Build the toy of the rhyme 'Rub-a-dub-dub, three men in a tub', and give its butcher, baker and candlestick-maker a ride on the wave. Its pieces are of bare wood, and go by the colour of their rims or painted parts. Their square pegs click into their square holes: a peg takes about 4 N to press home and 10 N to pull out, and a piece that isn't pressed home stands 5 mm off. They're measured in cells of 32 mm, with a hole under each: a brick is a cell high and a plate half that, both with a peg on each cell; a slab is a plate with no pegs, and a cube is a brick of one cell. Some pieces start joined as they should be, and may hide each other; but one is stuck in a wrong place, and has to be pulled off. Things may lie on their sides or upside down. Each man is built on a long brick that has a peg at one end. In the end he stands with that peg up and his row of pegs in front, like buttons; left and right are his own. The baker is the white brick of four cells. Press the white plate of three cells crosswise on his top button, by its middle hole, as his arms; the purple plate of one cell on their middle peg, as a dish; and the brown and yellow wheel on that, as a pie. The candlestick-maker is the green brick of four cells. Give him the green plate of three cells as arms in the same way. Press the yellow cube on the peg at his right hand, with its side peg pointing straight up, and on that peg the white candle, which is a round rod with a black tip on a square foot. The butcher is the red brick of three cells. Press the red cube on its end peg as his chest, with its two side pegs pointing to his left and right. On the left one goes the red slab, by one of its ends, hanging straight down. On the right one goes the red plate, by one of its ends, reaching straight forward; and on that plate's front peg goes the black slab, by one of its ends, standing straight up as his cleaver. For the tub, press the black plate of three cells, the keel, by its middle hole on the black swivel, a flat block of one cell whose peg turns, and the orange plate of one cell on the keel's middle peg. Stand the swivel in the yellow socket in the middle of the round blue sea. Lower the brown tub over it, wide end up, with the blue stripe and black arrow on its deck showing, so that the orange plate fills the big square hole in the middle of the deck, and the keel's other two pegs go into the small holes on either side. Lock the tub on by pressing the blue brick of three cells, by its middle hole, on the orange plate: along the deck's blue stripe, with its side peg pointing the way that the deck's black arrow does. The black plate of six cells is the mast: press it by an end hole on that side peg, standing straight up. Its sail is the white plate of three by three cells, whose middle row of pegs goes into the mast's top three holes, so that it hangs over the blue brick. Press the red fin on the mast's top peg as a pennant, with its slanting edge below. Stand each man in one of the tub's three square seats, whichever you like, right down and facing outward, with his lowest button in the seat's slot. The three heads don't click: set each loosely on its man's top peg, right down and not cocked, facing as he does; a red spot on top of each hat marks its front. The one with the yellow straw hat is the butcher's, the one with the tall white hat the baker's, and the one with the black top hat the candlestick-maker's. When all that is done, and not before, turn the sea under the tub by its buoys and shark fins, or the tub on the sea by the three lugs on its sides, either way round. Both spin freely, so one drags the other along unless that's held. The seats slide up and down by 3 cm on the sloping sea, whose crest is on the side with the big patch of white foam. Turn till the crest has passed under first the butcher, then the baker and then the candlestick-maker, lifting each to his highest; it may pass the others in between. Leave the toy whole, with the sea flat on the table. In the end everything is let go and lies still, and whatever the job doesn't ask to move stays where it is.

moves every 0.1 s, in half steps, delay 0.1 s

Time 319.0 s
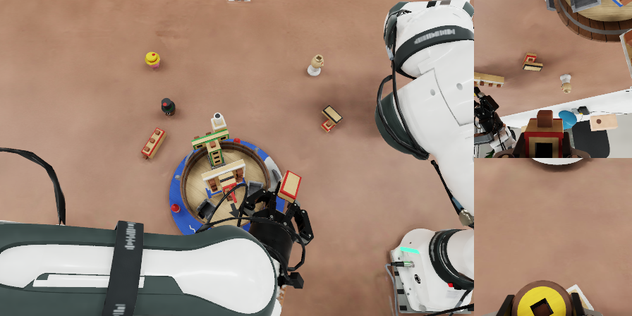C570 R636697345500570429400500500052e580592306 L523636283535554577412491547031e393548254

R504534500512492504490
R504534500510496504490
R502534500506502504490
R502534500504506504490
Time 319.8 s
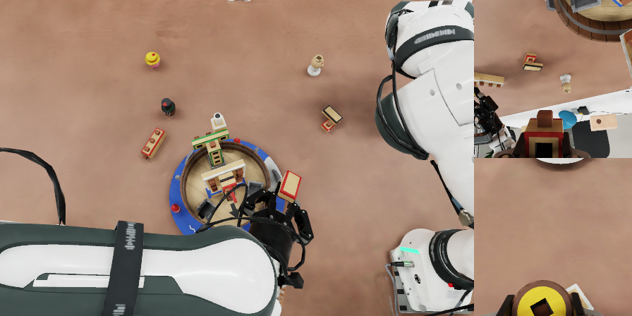C570 R637697346498570429400497500052e580593307 L523636283535554577412491547031e393548254

R500534498496504496490
R500534498496498494490
R500534496496494490490
R500534496496492488490
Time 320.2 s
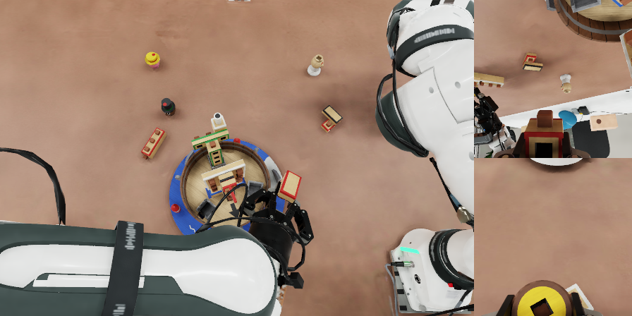C570 R637697346497569428400497501052e580594308 L523636283535554577412491547031e393548254

R500534496496488486490
R500534498500494488490
R502534498504500488490
R502534500508506490490e488510496
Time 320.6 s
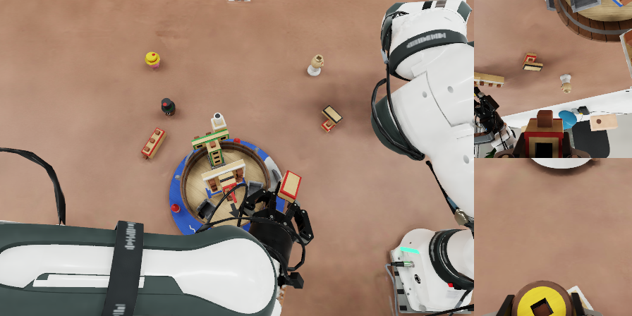C570 R636697345501568427400499498052e579595307 L523636283535554577412491547031e393548254

R502534500510510492490e490508494
R502534500512514490490
R502534500514516490490
R502534500510510494490
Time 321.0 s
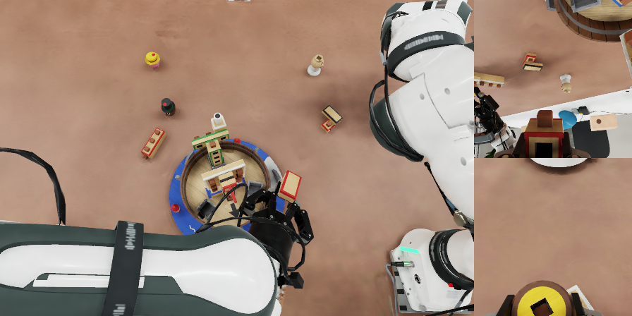C570 R636697345500569428400500500052e578595307 L523636283535554577412491547031e393548254

R504534500508504496490
R504534500506500498490
R504534500504498500490
R504534500
R504534500
R504534500
R504534500
R504534500
R504534500
R504534500
R504534500
R504534500
R504534500
R504534500
R504534500
R504534500
R504536500506496502490
R506540500508494502490
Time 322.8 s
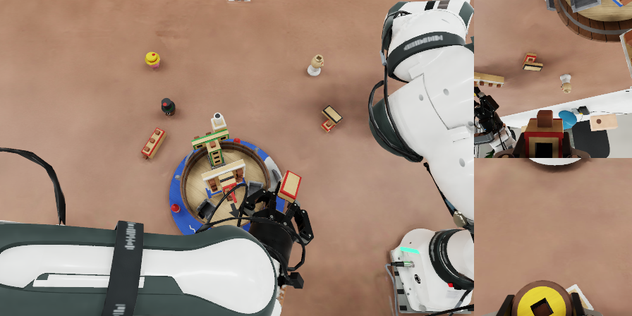C570 R636697345499570428400500501052e578595307 L523636283535554577412491547031e393548254

R506544500510492504490
R506546500512490504490
R506550500514490504490
R504552500514490504490
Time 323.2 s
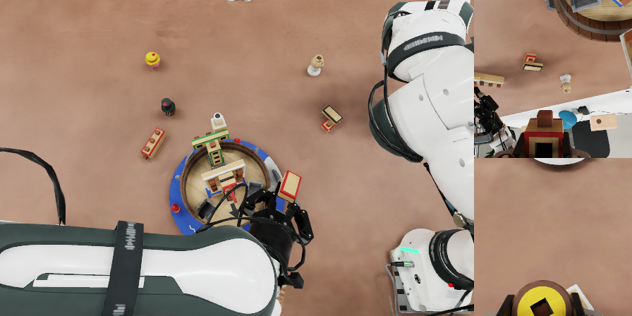C570 R637697346500570429400498498052e578595306 L523636283535554577412491547031e393548254

R504552500510496504490
R502552500508502504490
R502552500504506504490
R502552500502510504490
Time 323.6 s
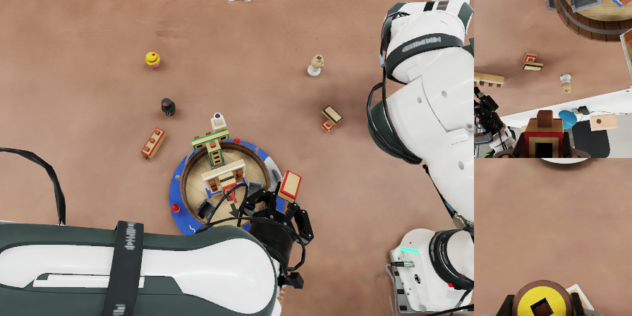C570 R637697346501571429400498496052e577595306 L523636283535554577412491547031e393548254

R502550500500514504490
R502550500498516506490
R500550500496514504490
R500550498496512500490
R498552498496508496490
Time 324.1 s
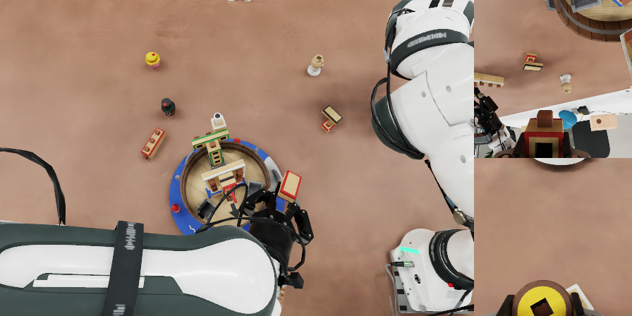C570 R637697346497570428400495500052e579595308 L523636283535554577412491547031e393548254

R498552496498502492490
R498552496498498490490
R500552496498494488490
R500550498498490486490
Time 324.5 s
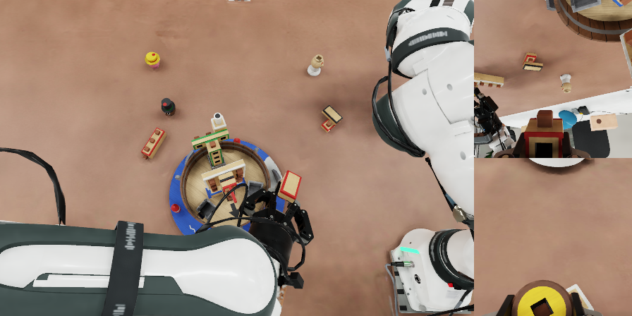C570 R637697346496569427400495501052e580596309 L523636283535554577412491547031e393548254

R500550498498488486490
R502550498500490486490
R504550500502492486490
R504550502506498488490
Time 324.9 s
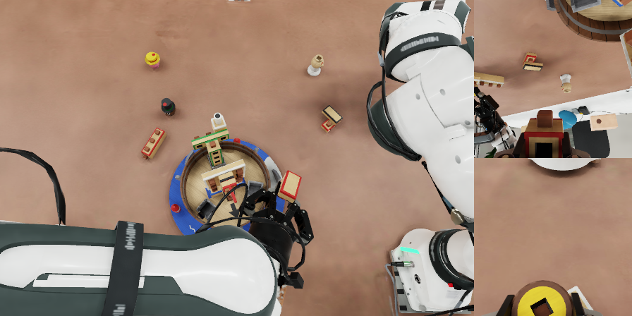C570 R637697345501567426400499497052e578597308 L523636283535554577412491547031e393548254

R504550502510504490490
R504552502512508490490
R504552502514512488490
R504552502516514488490
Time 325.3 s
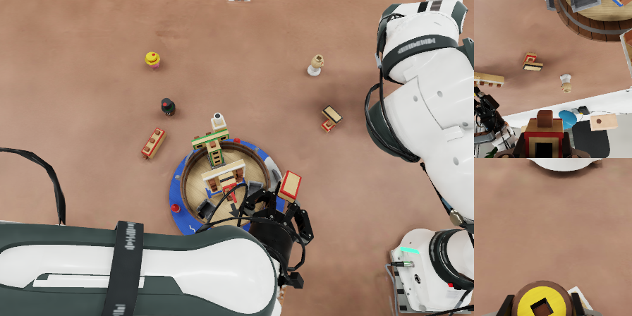C570 R636697345502567426400500497052e578597307 L523636283535554577412491547031e393548254

R504552502518516490490
R504552502518514492490
R504552502516510492490e488508494
R506552502512506496490e492510496
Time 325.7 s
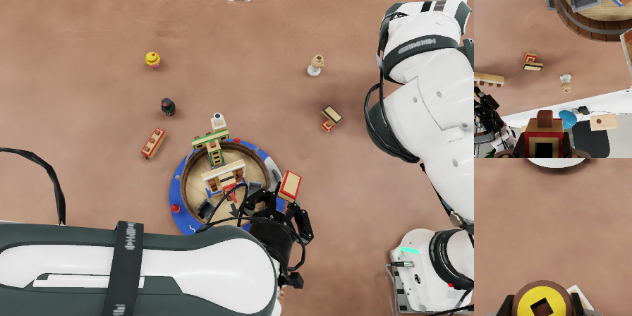C570 R636697345500569427400501501052e577597307 L523636283535554577412491547031e393548254

R506552502510502498490
R506550502508498498490
R506550502506496500490
R506550502506496500490
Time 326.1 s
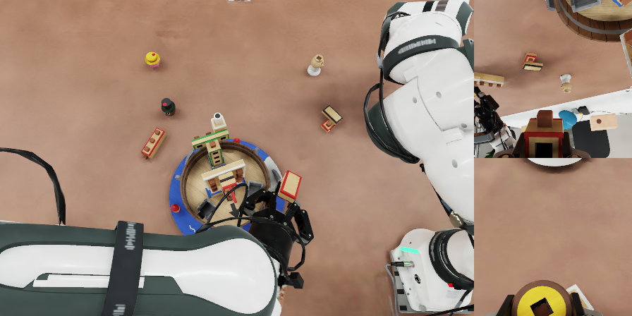C570 R636697345499569428400500501052e577597307 L523636283535554577412491547031e393548254

R506550502506496500490
R506550502506498500490
R506550502506498500490
R506550502506498498490
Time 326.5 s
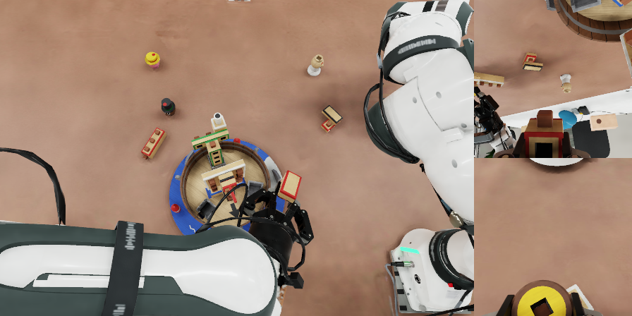C570 R636697345499569428400500500052e577597307 L523636283535554577412491547031e393548254

R504550502506498498490
R504550502506498498490
R504550502506498498490
R504550502506498498490
R504550502506498498490
R504550502506498498490
R504550502506498498490
R504550502506498498490
R500500500500500500490
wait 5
R500500500500500500523
R500500500500500500523
R500500500500500500523
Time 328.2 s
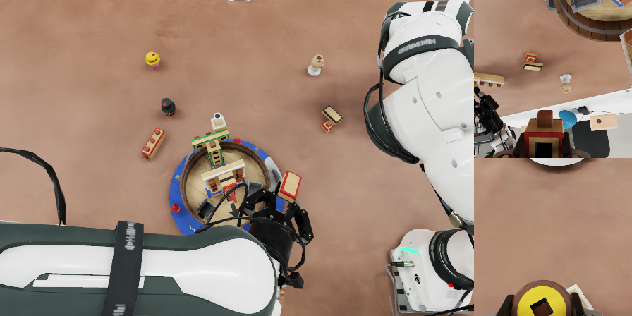C570 R636697345499569428400499500055e577597307 L523636283535554577412491547031e393548254

R500500500500500500518
R502498500500500500505
hold
R502496500
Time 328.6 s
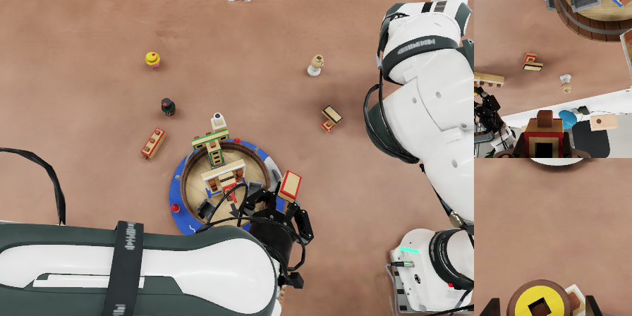C570 R636697345500569428400499500076e577597307 L523636283535554577412491547031e393548254

hold
hold
hold
hold
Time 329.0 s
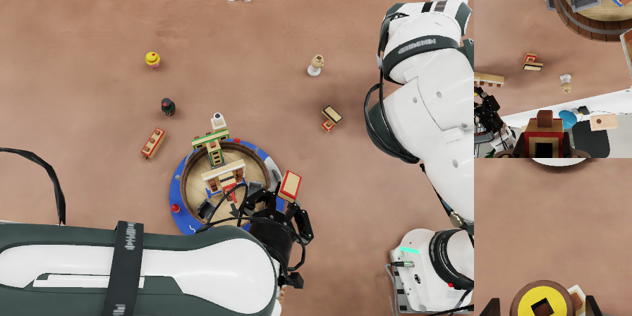C570 R637697345500569428400500499076e577597307 L523636283535554577412491547031e393548254

hold
hold
hold
R500496504
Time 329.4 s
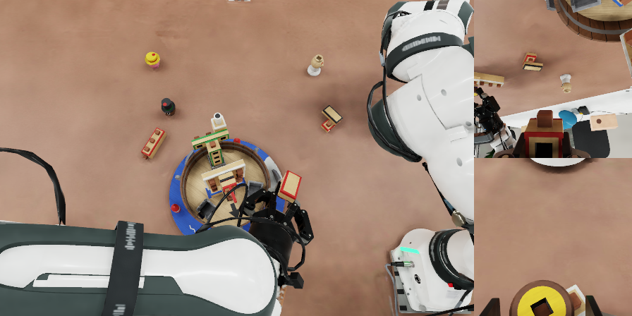C570 R636697345499569428400499500076e578596307 L523636283535554577412491547031e393548254

R500492510
R500484518
R500478524
R499464538
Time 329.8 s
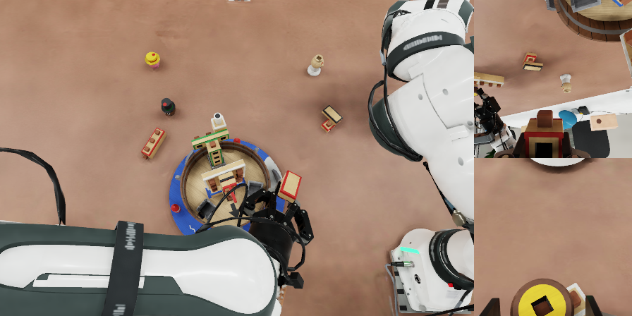C570 R637696347500570428400499500076e579596307 L523636283535554577412491547031e393548254

R499450548
R499448548502498508500
R501450544504492514500
R509466530513482528500
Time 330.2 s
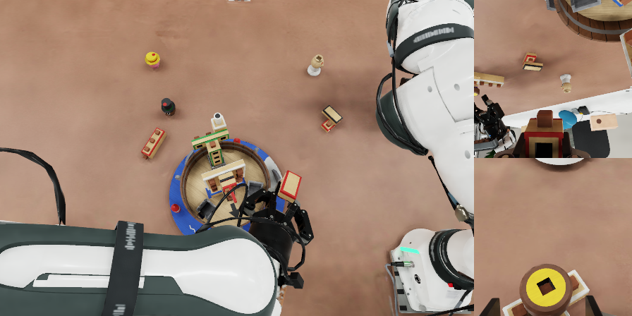C570 R637691353500571430400499499076e582594309 L523636283535554577412491547031e393548254

R514478518517470540500
R520492508525460551500
R522502502531454559500
R518508494535454565480
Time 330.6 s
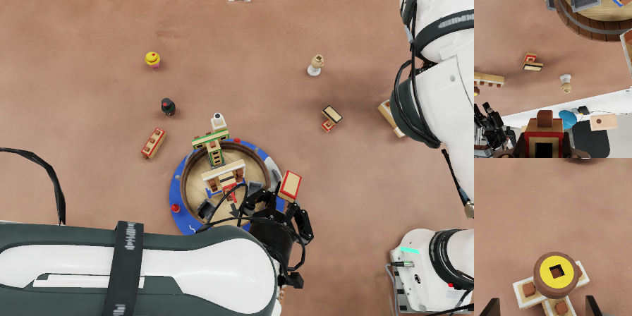C570 R640688358497577436403483484076e586588309 L523636283535554577412491547031e393548254

R512510492537454567480
R504510494537454569480
R500512496539454571500
R498512500539454571500
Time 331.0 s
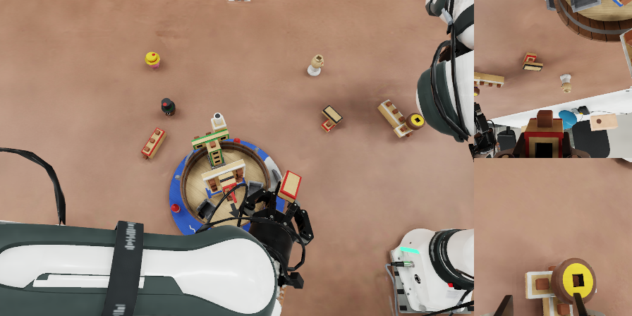C570 R645688358487584447419460457055e592579307 L523636283535554577412491547031e393548254

R498514502539454571500
R500512502539454571500
R502512504541454571500e588466510
R502512504541456569500e588478516
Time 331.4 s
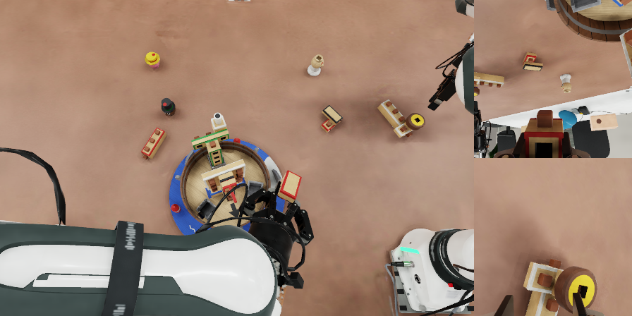C570 R647689358470585456448447433055e602572307 L523636283535554577412491547031e393548254

R502514504541456569500
R502512504541456569500
R502512504539454569500
R502512506537454569500
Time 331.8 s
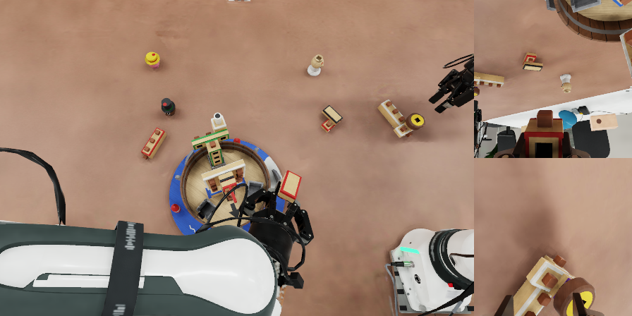C570 R650690358452580463484451414055e616569309 L523636283535554577412491547031e393548254

R506514508537454569500
R510520508537454567500
R514530506535452565500
R514540504531456561500
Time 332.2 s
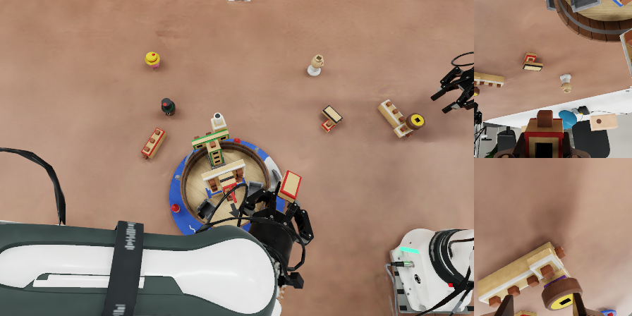C570 R651688358436569465518470406055e628572313 L523636283535554577412491547031e393548254

R512548502527458557500
R508552500521464550500
R502552496517468542500
R488554488511478532500
